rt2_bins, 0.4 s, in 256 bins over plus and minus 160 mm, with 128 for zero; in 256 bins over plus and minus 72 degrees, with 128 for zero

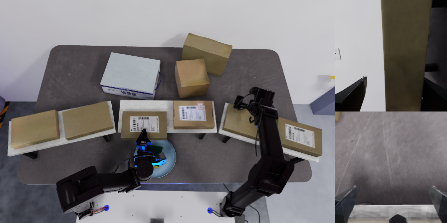R 453 -431 136, 58 -18 -80, -30 -96 0, 91. L 295 63 143, 100 2 -6, -6 0 -100, 66. Camera -13 0 1041, 42 -4 -91, 0 -100 4

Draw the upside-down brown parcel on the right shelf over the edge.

0 99 136 129 128 128 128 0 116 127 128 128 131 129 0
